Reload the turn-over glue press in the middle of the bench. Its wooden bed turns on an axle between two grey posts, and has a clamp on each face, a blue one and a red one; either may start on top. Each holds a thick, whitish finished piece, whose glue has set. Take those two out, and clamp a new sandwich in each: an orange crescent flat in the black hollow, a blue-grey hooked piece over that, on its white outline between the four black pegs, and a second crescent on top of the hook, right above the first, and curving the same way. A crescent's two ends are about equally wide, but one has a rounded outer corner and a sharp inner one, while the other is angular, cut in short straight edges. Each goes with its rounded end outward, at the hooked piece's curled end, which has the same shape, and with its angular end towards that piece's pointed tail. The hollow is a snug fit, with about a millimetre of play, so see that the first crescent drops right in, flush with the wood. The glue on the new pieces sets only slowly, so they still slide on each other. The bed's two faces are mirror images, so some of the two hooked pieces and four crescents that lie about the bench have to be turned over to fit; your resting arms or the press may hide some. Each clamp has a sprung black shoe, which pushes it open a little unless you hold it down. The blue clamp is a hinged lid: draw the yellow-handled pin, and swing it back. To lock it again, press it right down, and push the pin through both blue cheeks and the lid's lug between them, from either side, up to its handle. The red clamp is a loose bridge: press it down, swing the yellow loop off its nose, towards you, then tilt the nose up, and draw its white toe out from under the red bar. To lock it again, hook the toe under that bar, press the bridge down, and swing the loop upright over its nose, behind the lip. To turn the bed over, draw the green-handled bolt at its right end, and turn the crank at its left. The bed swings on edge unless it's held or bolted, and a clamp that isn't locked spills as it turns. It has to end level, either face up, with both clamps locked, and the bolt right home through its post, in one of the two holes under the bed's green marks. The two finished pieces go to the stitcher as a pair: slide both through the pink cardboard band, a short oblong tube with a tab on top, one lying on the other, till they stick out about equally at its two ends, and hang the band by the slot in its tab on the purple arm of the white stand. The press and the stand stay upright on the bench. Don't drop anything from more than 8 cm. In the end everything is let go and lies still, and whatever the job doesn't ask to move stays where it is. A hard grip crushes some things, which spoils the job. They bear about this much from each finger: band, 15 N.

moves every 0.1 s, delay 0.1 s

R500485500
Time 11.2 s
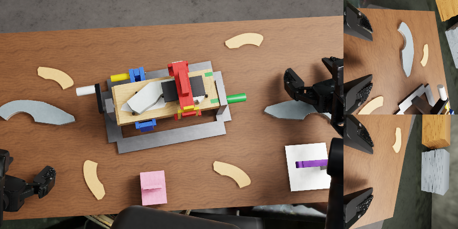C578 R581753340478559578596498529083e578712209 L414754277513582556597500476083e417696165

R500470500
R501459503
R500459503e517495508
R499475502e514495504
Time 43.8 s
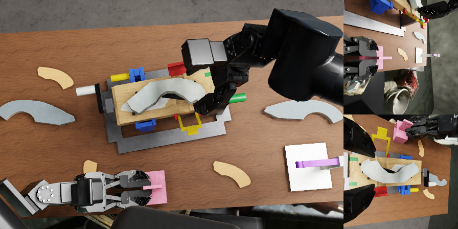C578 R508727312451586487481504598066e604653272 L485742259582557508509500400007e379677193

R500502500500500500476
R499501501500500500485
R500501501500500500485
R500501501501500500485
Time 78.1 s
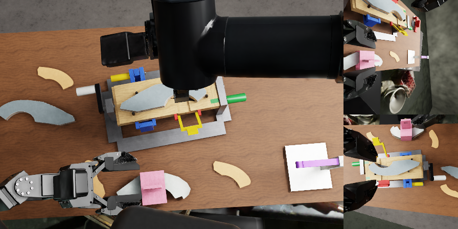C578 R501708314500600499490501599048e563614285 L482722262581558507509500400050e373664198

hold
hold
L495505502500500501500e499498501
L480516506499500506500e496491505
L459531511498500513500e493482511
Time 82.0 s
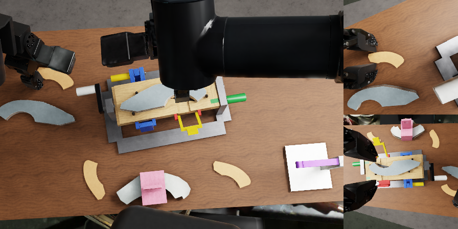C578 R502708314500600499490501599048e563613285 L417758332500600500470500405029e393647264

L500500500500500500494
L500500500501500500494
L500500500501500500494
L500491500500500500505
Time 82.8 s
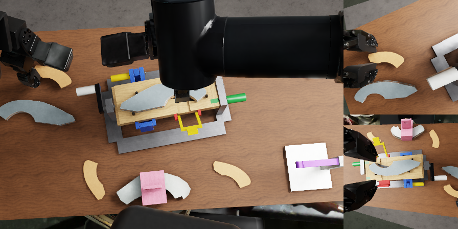C578 R502708314500600499490501599048e563613285 L417749331500600499470499405027e391642262

L500446503
L500446504
L500446504
L500467503
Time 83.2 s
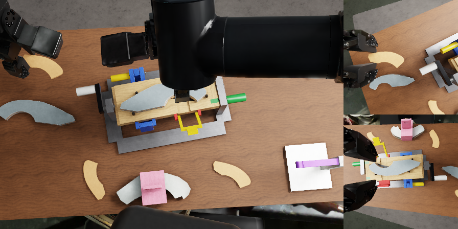C578 R502708314500600499490501599048e563613285 L417729331500600499470499405027e387634258

L500488503
hold
hold
R504499504500500501500e506499499
R515497516500502505500e522498496
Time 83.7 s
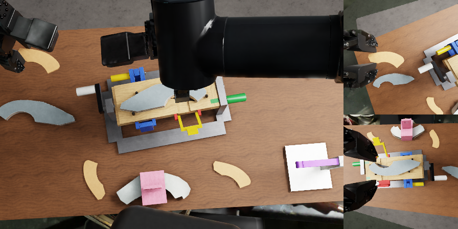C578 R502708314500600499489501599048e565613285 L417723332500600500470500405027e386631257

R531495529500504509500e542497491
R547493535501504511500e557498484
R557492530500503512500e565501477
R563494520499502513500e566505470
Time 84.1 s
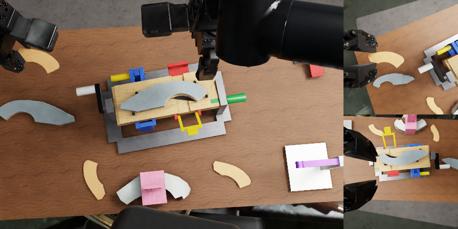C578 R515705326486599500493499600048e582613280 L417723332500600500470500405027e386631257

R561497509499501513500e562509466
R555500499498500511500e552511466
R541501493498499509500e538511471
R525502493499499505500e523508481
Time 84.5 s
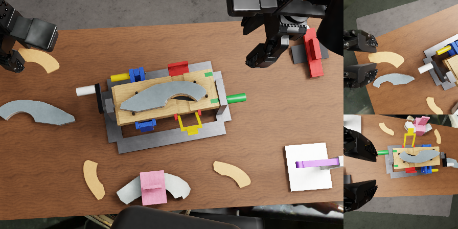C578 R538704329469595498493500600048e604616268 L417723332500600500470500405027e386631257

R509501496e509504492
R501500498
hold
hold
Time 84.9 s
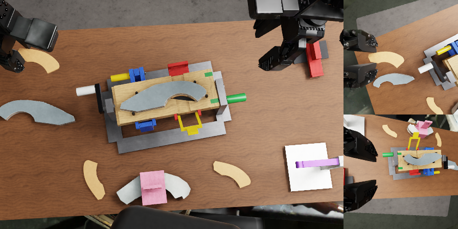C578 R542704328467594497492500600048e609618264 L417723332500600500470500405027e386631257

hold
L505499503501499499500e501499502
L520496510502497497500e506498507
L540492519504495494500e514496515
L559490525506492491500e522494521
L571489525505490491500e528494525
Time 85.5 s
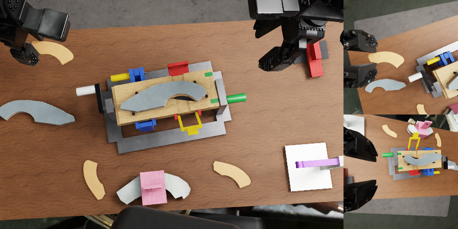C578 R542704328466594497492500600048e609618264 L428721337506600504477506403027e390630261

L580489519504489491500e535494528
L585491510502488492500e540494528
L582495497499488495500e544495527
L579500484497489498500e548496525
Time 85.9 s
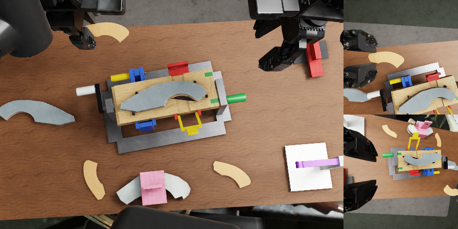C578 R542704328466594497492500600048e610618264 L459717344517598511497511401027e404627272

L571503470495491501500e548497521
L561505459494494504500e548498517
L549505452493496507500e545499513
L537504450493498508500e541500510
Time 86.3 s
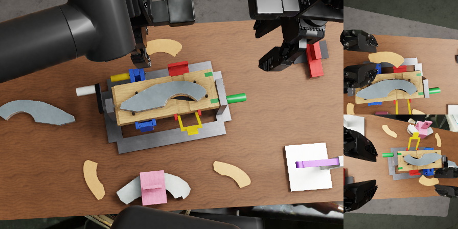C578 R542704328466594497492500600048e610618264 L486718330512599505510504401027e423626280

L527502455494500508500e534500506
L517501465496501507500e526501504
L511501479498501504500e515501502
L505500492e506501501
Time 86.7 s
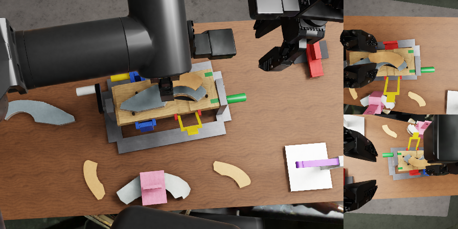C578 R542704328466594497492500600048e610618264 L495719314501600498511497401027e436626282

L502500499
hold
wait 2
L501504501500501500500
L500508500
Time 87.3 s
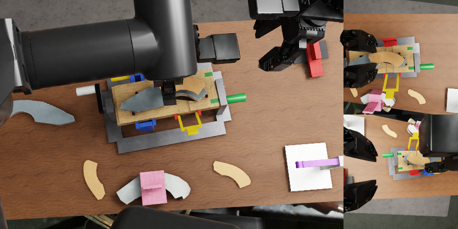C578 R542704328466594497492500600048e610618264 L496719312500600497510497401027e437626283

L500510499498501500500
L499511499e504497500
L499510500e504496500
L498509501500501501500
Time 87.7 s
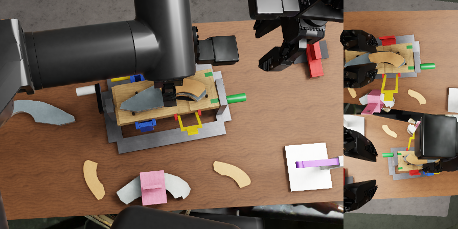C578 R542704328466594497492500600048e610618264 L496723312501600495509495401027e438626283

L499507500
L500507499499501500500
L500504500499501500514
L500502500499500500513
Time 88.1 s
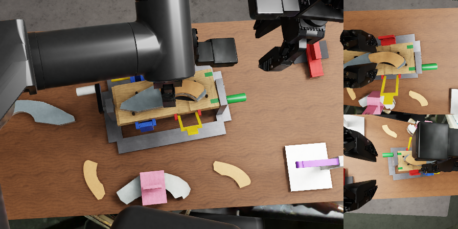C578 R542704328466594497492500600048e610618264 L495726312500600495508495400028e438627283

L500501500500500500510
hold
hold
hold
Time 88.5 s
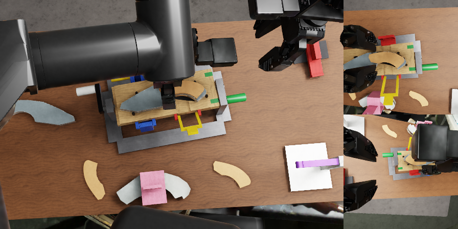C578 R542704328466594497492500600048e610618264 L495726312500600495508495400039e438626283

hold
L500493499
L500486499
L500474501500500500505
L500466502500500500505
L501460503501500500510
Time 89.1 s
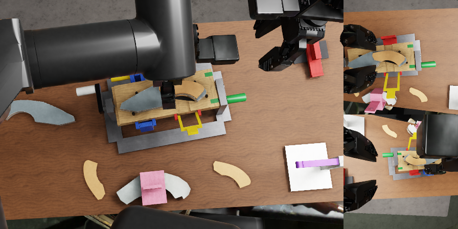C578 R542704328466594497492500600048e610618264 L495719312500600494508494401041e438622282

L500458502501500500508
L500474501501500500506
L500491502e501489496
Le502494498
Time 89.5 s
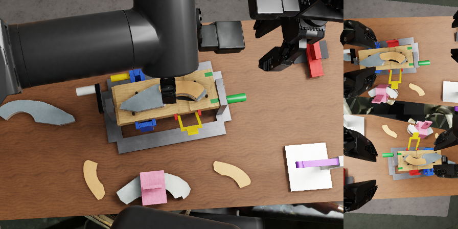C578 R542704328466594497492500600048e610618264 L495707312500600494508494400049e438614280

L499499502
L500499502
hold
hold
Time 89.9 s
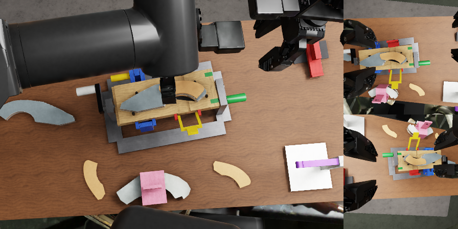C578 R542704328466594497492500600048e610618264 L495707312500600494508495400050e439613279

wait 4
R501501502501499500500e500500500
R504503509504498498500e500500500
R510507518508498496500e499500501
R514509525511496494500e498499502
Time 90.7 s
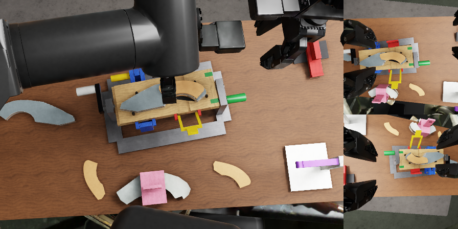C578 R544705331468595501490496599048e609618264 L495707312500600495508495400050e439613279

R518511530514494492500e497498502
R520510536517491491500e496497503
R521510537518489489500e496498503
R522509538518487488500e495498504
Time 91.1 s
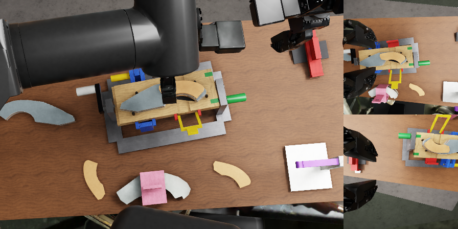C578 R551709345479596520477475594048e608617265 L495707312500600495508495400050e439613279

R519508536518484488500e495497504
R519508533518481487500e495497504
R517509527516479486500e495497503
R515511520514477485500e495497504
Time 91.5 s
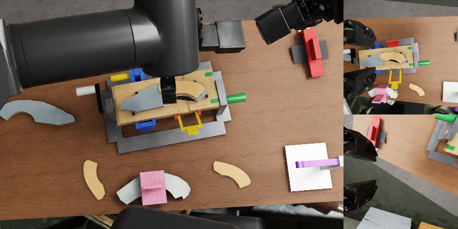C578 R559712360488590542448458575048e607617266 L495707312500600495508495400050e439613279

R512513512512475485500e495496503
R512517503508474486500e495496503
R514521496505474486500e495496503
R518523490502475485500e495496503
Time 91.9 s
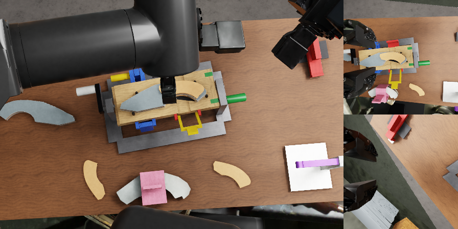C578 R563718364488584552417462541048e605615267 L495707312500600495508495400050e439613279

R521526482499476486500e495496502
R524526478497477487500e496496502
R529526475495479487500e496496502
R531523474494482487500e496496502
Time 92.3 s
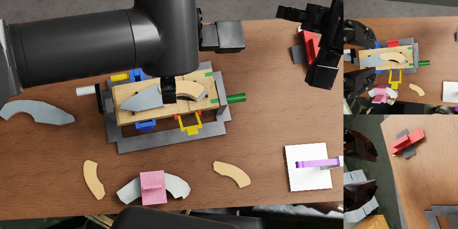C578 R571729356487588546402481508048e603614268 L495707312500600495508495400050e439613279

R531519474493485488500e497496501
R529515476493487490500e497497501
R526511481494490492500e498497501
R520507486496494494500e498498500
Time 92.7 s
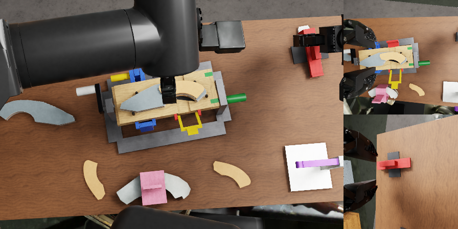C578 R583737346492593535401496487048e602613269 L495707312500600495508495400050e439613279

R512503492498497497500e499498500
R504501497e499499500
hold
hold
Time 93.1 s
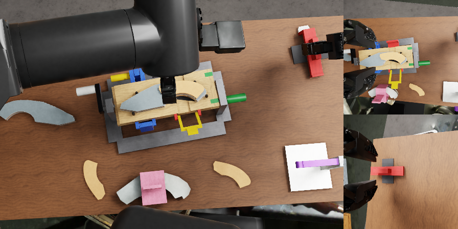C578 R587738343494594532401500483048e602613269 L495707312500600495508495400050e439613279

hold
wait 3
R500507503500500500488
R500514506500500500488
R499516506500500500488
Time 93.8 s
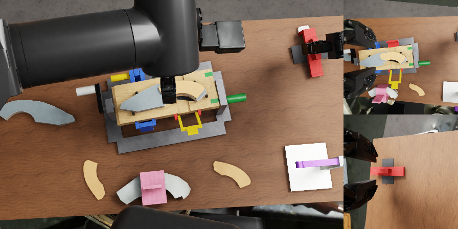C578 R588740344494595532402500483043e602614270 L495707312500600495508495400050e439613279

R498514506500500500493e509521501
R498513506e511522499
R498512506
R498509505
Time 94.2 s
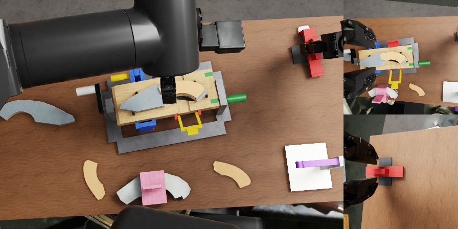C578 R587746346494595532402500482034e603621271 L495707312500600495508495400050e439613279

R499506503
R499502502500500500466e504506499
R499500501500500500466e505504498
R499500501501501501475
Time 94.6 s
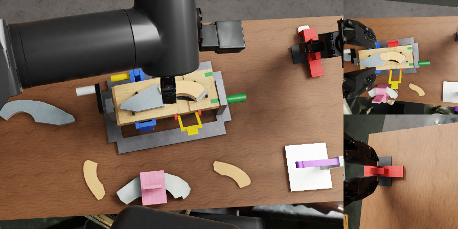C578 R587748347495595532402500482019e603623272 L495707312500600495508495400050e439613279

R500500500501500500487
R500501499500500500487
R501500499500500500487
R500491499
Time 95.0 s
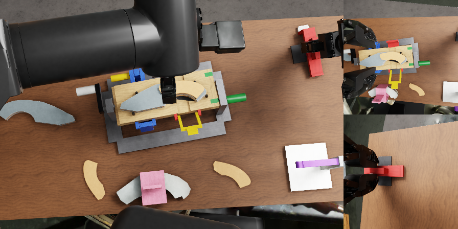C578 R587748347494594532402500482014e604623271 L495707312500600495508495400050e439613279

R499481499
R487467498
R476459494
R468455492
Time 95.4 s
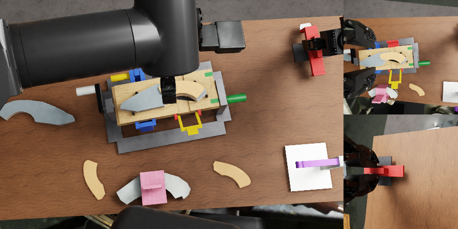C578 R584739345495595532402501483014e605618269 L495707312500600495508495400050e439613279

R467453492
R467453491
R467453491
R467453491
